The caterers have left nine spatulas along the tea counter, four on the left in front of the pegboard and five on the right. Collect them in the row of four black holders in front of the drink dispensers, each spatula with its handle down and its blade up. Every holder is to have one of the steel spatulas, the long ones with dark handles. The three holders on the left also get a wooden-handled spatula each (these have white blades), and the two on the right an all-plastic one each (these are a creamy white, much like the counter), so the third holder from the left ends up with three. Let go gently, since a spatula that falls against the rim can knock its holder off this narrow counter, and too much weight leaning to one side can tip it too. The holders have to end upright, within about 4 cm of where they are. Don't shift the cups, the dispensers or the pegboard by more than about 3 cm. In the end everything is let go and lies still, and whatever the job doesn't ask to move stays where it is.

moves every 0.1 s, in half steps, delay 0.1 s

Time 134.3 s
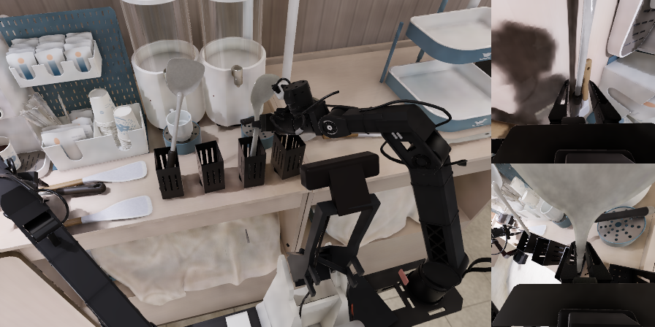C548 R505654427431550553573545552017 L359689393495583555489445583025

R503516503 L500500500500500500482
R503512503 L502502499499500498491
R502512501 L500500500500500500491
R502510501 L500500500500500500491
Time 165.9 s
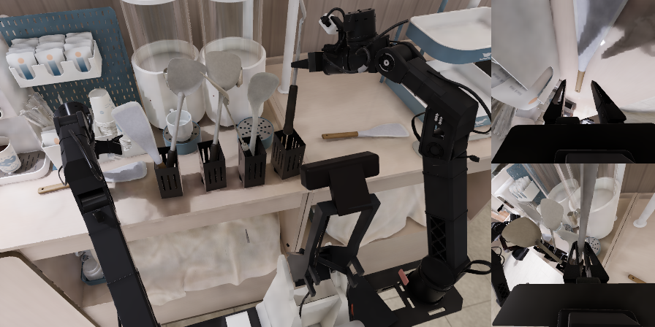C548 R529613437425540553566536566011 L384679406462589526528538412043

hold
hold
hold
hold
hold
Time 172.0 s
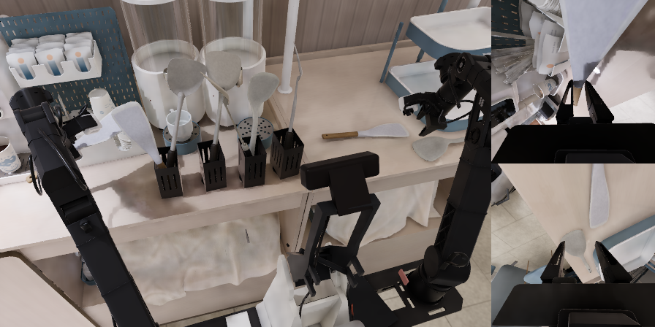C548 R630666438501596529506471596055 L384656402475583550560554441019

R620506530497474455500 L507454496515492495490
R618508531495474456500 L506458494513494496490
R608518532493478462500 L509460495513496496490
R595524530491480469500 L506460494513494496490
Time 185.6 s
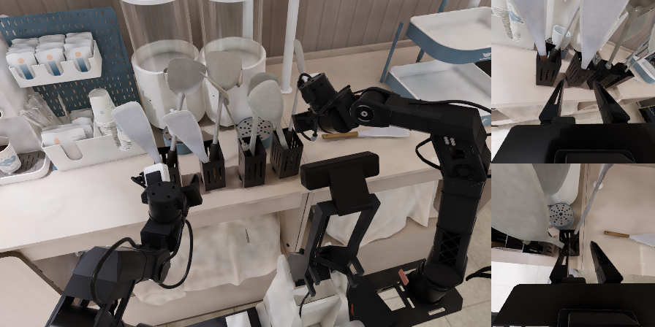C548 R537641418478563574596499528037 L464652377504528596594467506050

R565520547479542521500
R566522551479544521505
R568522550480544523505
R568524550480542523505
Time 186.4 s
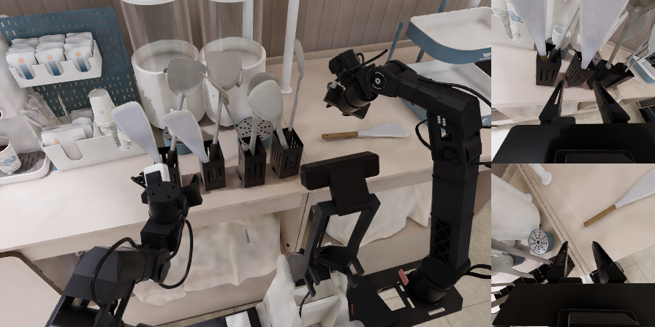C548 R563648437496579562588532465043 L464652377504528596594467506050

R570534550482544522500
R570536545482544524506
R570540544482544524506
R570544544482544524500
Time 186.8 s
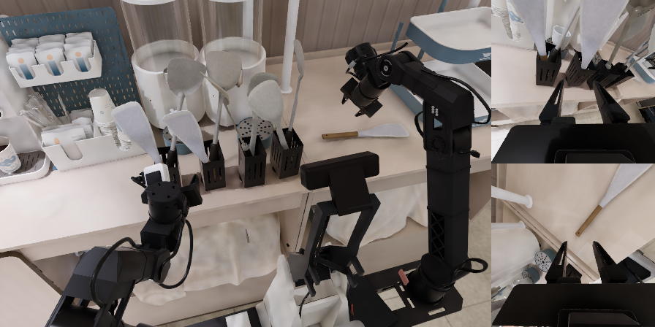C548 R577655445498586552566540437047 L464652377504528596594467506050

R570548544482544524500
R569554540482544522500
R568558538482544522500
R556564531483538520500
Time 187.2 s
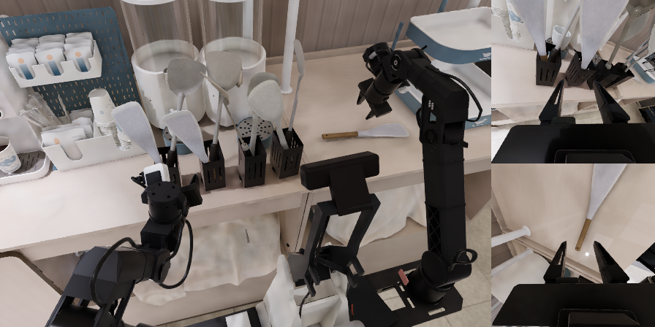C548 R590664453497591542536540416049 L464652377504528596594467506050

R551566529484532517500
R526568517486516508500
R511566509487506500500
R497542503492500500500
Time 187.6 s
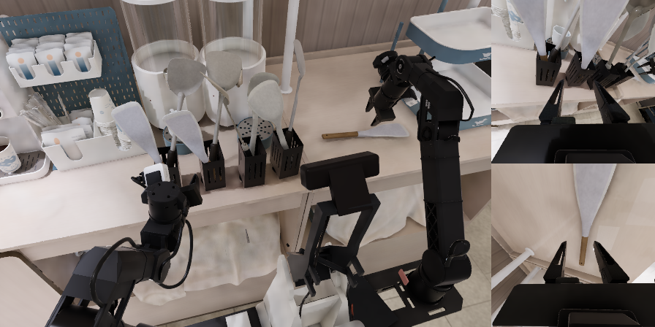C548 R598675458495594534517534407049 L464652377504528596594467506050

R496520501
R496506501
hold
hold
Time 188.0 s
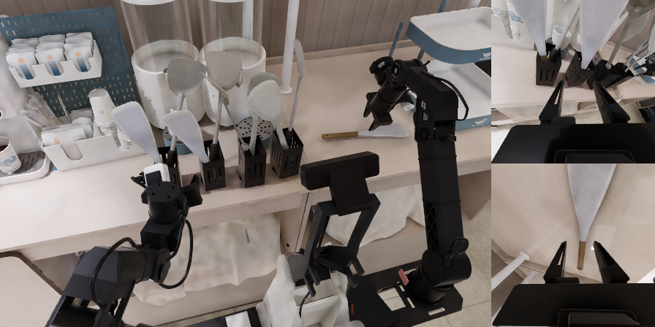C548 R598680458495595531517531406049 L464652377504528596594467506050

R496508499496498507496
R496514499493494517500
R500522500490494522493
R504526501491494524495
R500524500491494526493
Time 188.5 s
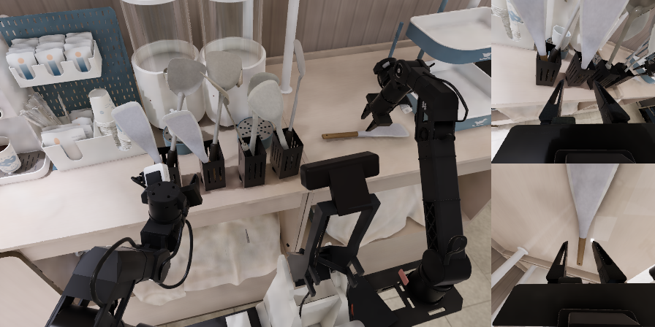C548 R596681458482595526517529406043 L464652377504528596594467506050

R500522500491494526495
R501528502489496520494
R499536504490498516500
R495538504494498508500
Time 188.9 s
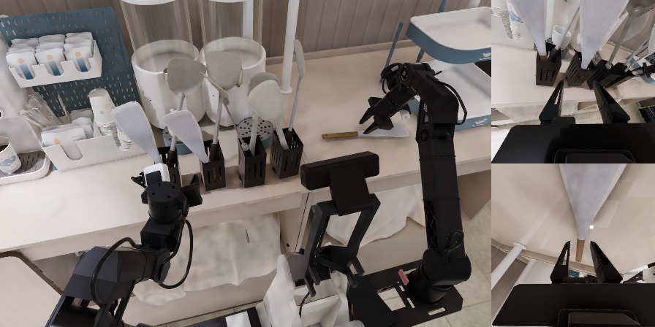C548 R595686458465592519516526405035 L464652377504528596594467506050

R495536504496500499500
R494528502
R492522502496500499500
R496516499496500501491
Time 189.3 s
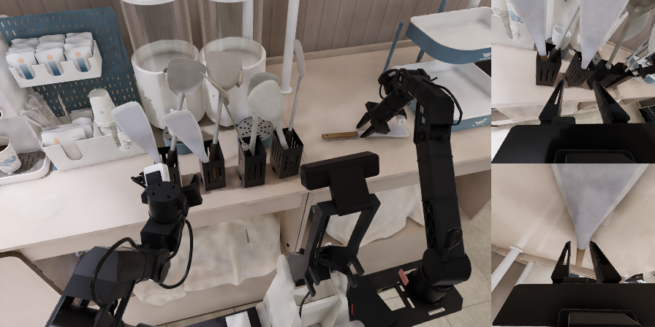C548 R594691459463591517516525404034 L464652377504528596594467506050

R498512499498500501491
R500506500500500500470
R500504500500500500474
R500502500499500498481
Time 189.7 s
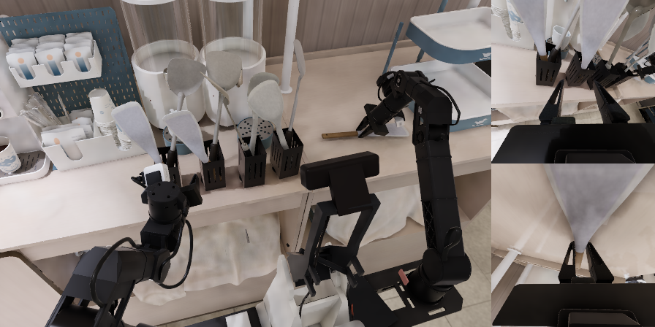C548 R594693459463591516516524404020 L464652377504528596594467506050

R500502500499500498481
R499502498500500500481
hold
hold
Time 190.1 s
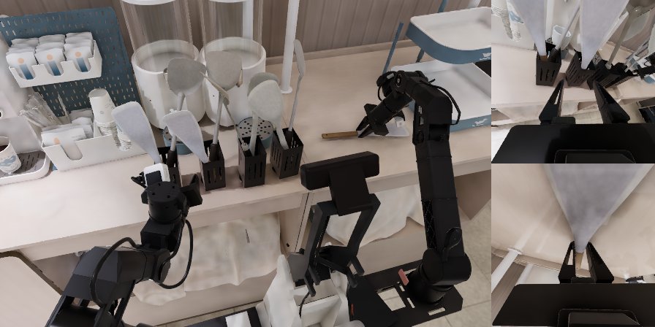C548 R594693459463591517516524404020 L464652377504528596594467506050

hold
hold
R500474500502500501490
R500448500509500501490
R492414500522498497490
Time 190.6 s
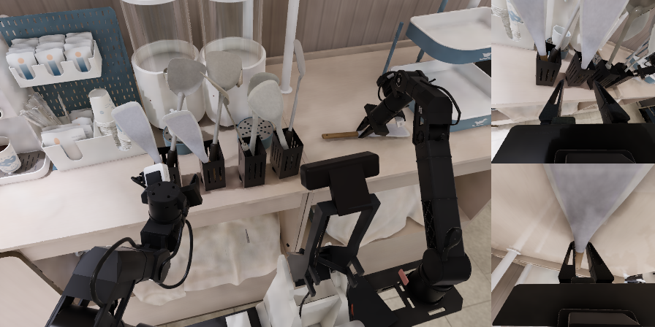C548 R594691458463592516516523404020 L464652377504528596594467506050

R485388498532494494490
R465376481540488486490
R453380470545486478490
R442386453545482478490
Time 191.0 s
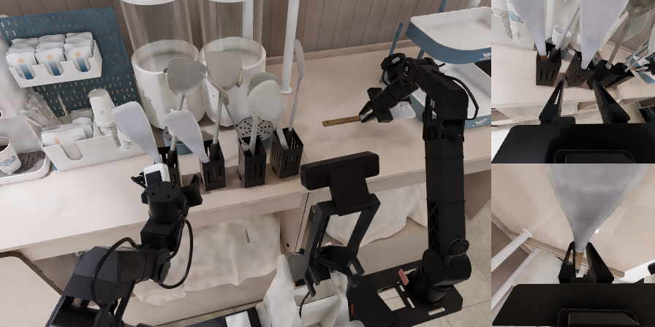C548 R590672457469589534523542412020 L464652377504528596594467506050

R442390447545482478490
R445400442545482478490
R441406436546480480490
R439412431546480480490
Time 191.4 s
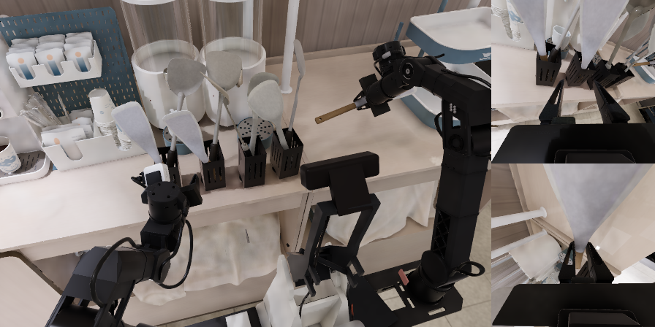C548 R579652447478579558541561432020 L464652377504528596594467506050

R438416427546480480490
R431426425544476478490
R427434424543474476490
R418448425539474476490
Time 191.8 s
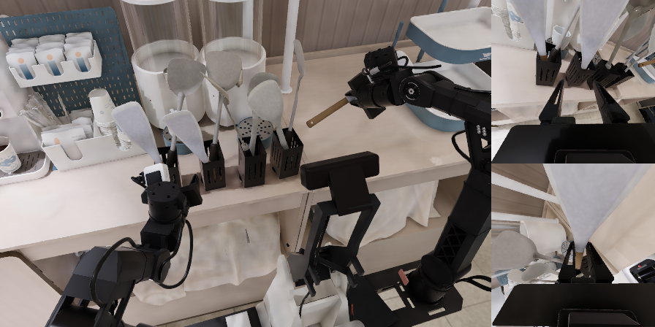C548 R567636434481561577560569460020 L464652377504528596594467506050

R412456422537472476490
R404464427536470474490
R403470429534470473490
R399474435533470471490
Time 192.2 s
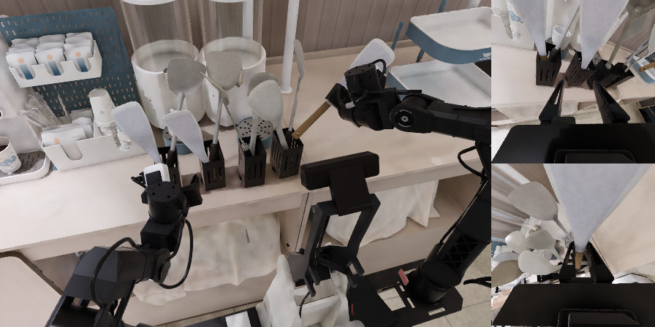C548 R550629420476544586578562490020 L464652377504528596594467506050

R396476440531472470490
R389480446531472470490
R387478451531472470490
R392476462529474470490
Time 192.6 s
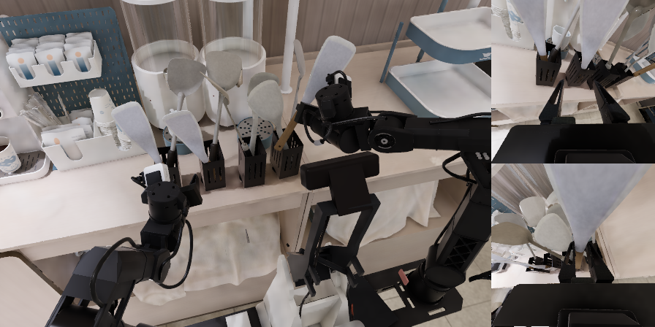C548 R530625409468531589590540519020 L464652377504528596594467506050

R395476471529476470490
R411478489528480475490
R422480499525484478490
R442484507520490483490
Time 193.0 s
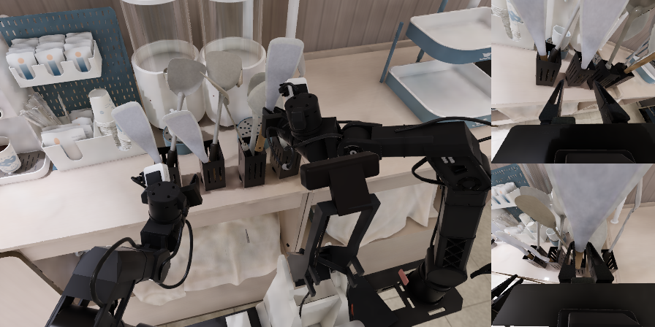C548 R511621404459523588591512539020 L464652377504528596594467506050

R452484508515492487490
R475488506509494495490
R492490502
R502490501
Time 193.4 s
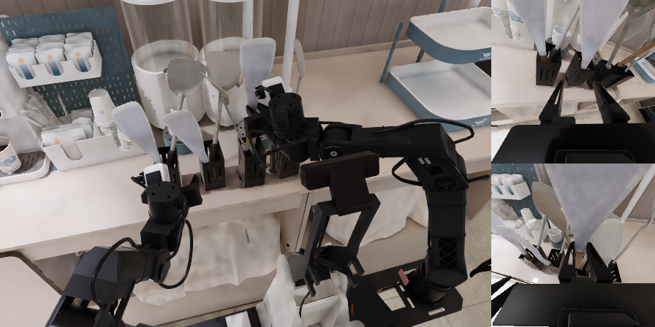C548 R503620405457519588590501544020 L464652377504528596594467506050

R504492501
R504490501
R504490501
R502492501
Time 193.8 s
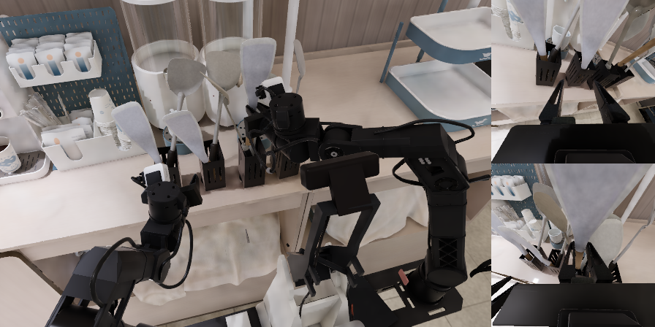C548 R503620405456518588590501544020 L464652377504528596594467506050

R500496500
hold
hold
R502514499
R506528498498500499490
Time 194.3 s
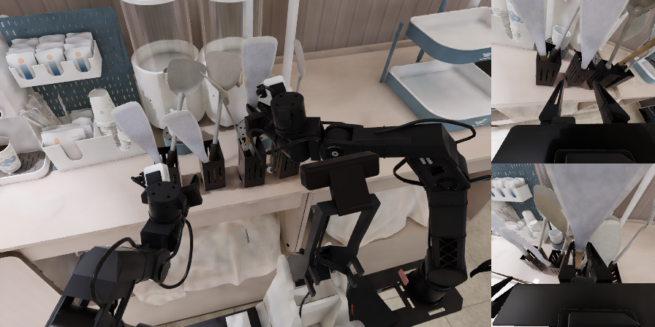C548 R503619405456517588590502544020 L464652377504528596594467506050

R508546498
R506552498
R504558501496500501490
R504564501495500504490
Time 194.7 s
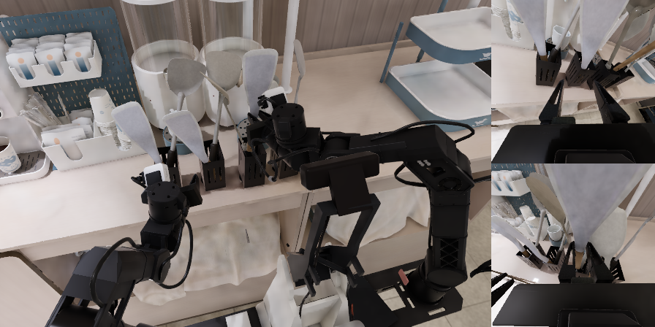C548 R504627404456518588589502545020 L464652377504528596594467506050

R505570503493502504490
R506576505491502505490
R506576506490500507490
R510574505490500509490
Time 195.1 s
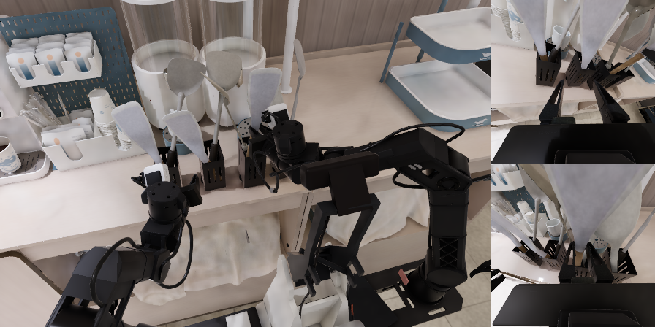C548 R504638405455519587589509544020 L464652377504528596594467506050

R514564506490500509490
R516558504491500511490
R514552504493500511490
R511552503494500508490
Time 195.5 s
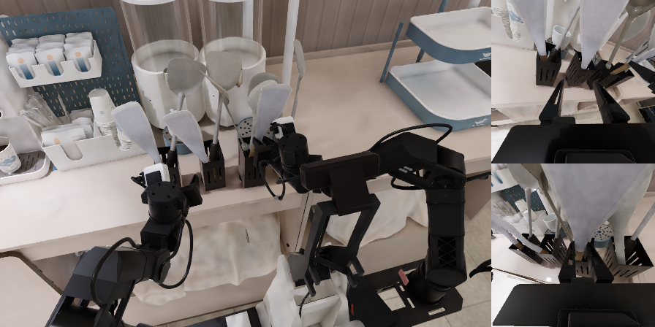C548 R507648406453519586588520544020 L464652377504528596594467506050

R509548501495500504490
R509540501495500504490
R509532501
R506528500496500501490
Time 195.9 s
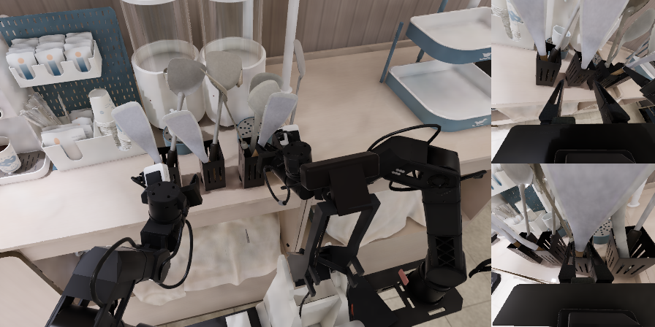C548 R509653406451518586586526544020 L464652377504528596594467506050

R504524501
R502524499
R500522500496500495490
R500522500496500495490
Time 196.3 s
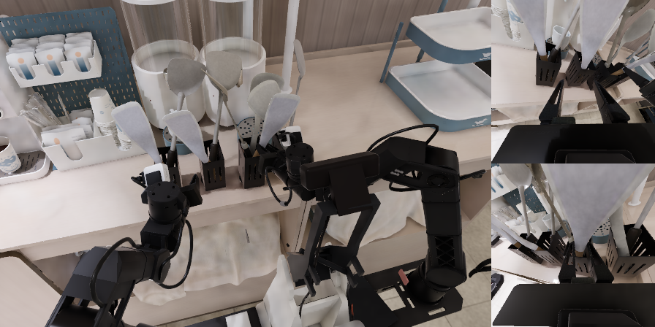C548 R509654407451517586586528544020 L464652377504528596594467506050

R500522500496500495490
R500520500496500495490
R502516499
R502506499
hold
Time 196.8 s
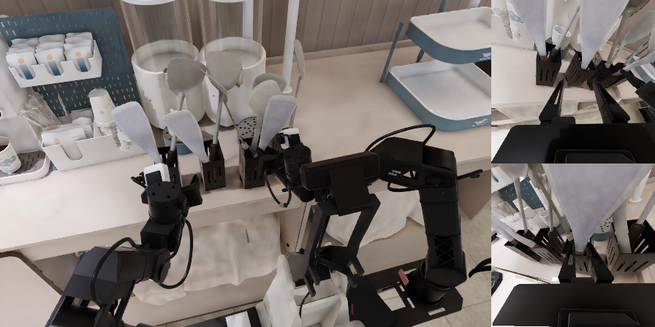C548 R509656406451519585586527543020 L464652377504528596594467506050

hold
hold
R500500500500500500514
R500500500500500500507
hold
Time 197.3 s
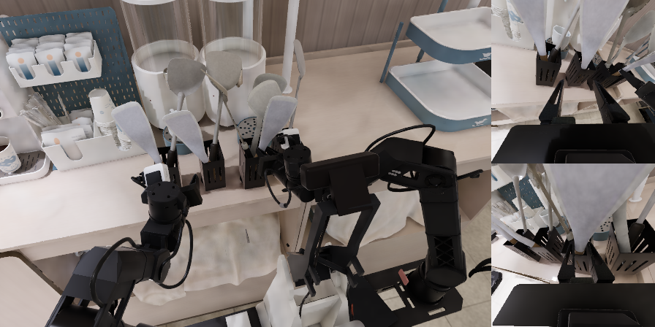C548 R509657406451520585586526543025 L464652377504528596594467506050

hold
hold
hold
hold
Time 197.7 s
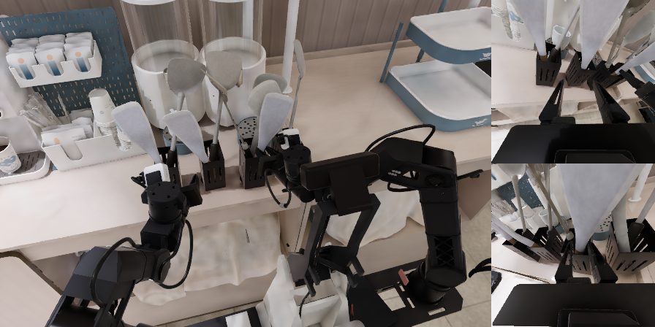C548 R509657406451520585586526543027 L464652377504528596594467506050

R500498500501500502510
R500498500501500502510
R500500500500500500506
hold
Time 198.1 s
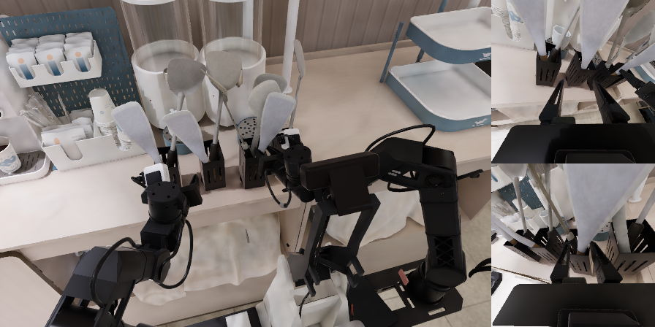C548 R509656407451519585586527543036 L464652377504528596594467506050

hold
hold
R512496478
R526490454
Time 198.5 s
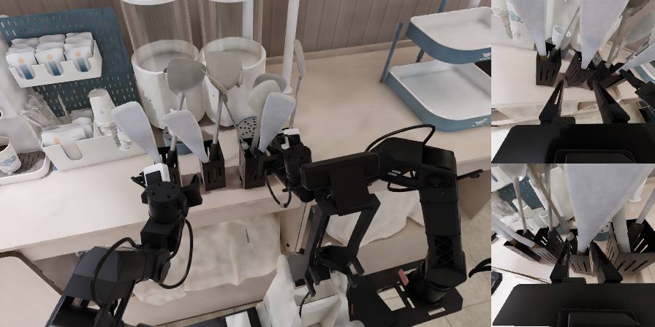C548 R510657406452520585586526543037 L464652377504528596594467506050

R540472440500500500513
R551458441501498502513
R553452461501498502508
R549456481
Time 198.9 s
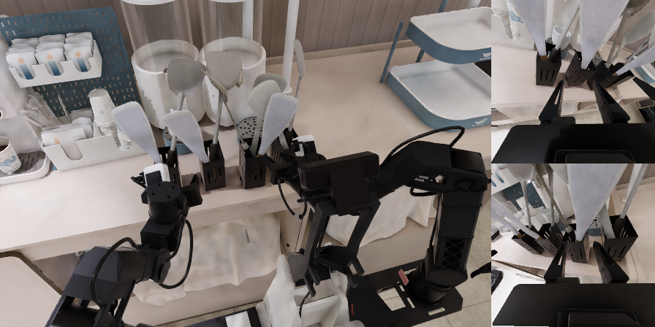C548 R517652396452520585586526543049 L464652377504528596594467506050

R529474493
R511488496
hold
hold
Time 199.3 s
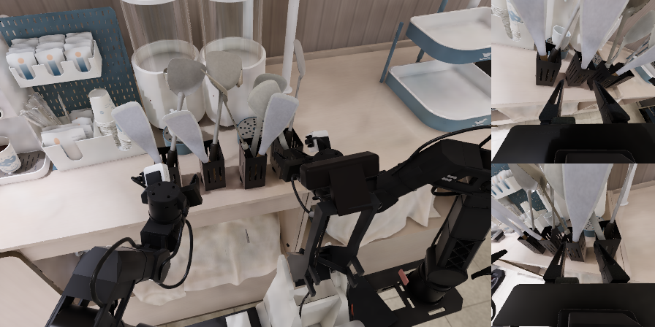C548 R522647395451519585586527543050 L464652377504528596594467506050

hold
hold
hold
hold
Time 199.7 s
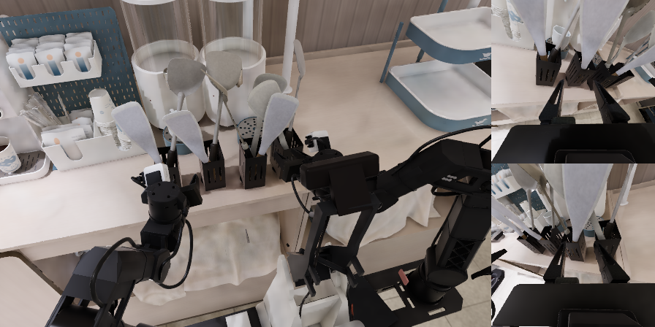C548 R522647395451519585586526543050 L464652377504528596594467506050

hold
hold
hold
hold
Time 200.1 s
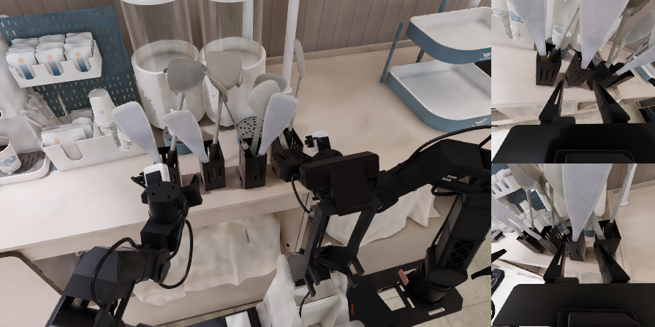C548 R522647395451520585586526543050 L464652377504528596594467506050

hold
hold
hold
hold
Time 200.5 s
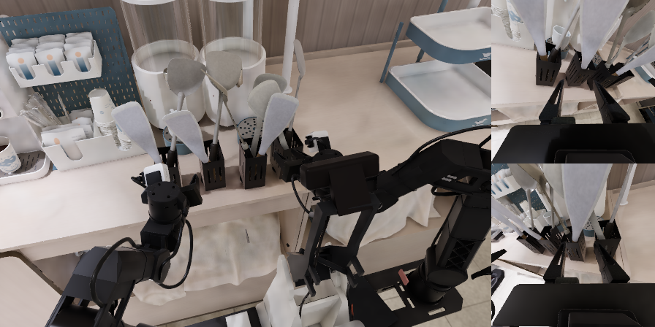C548 R522647395451520585586526543050 L464652377504528596594467506050

done
